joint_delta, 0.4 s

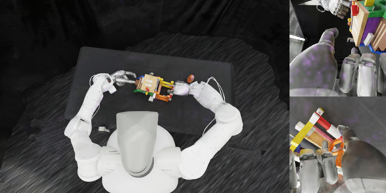R joints 84 -48 -37 70 -131 -52 24, 461 -216 70, 33 25 -91, -24 -91 -33, 40, tips -48 -71 200, -46 -120 200, -24 -78 98, -3 -82 92, 18 -87 80. L joints 40 -34 48 72 -50 34 -21, 506 63 160, -27 -93 -24, 77 -6 -63, 57, tips -51 61 200, -50 129 200, -25 75 101, -5 78 96, 15 80 86. Camera 42 -27 1288, 30 1 -96, 2 -100 -1

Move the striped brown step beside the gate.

R525476498533500515510503t500500500i500501500r500500500 L499450475574670389378491t502504499i501497500l500500500
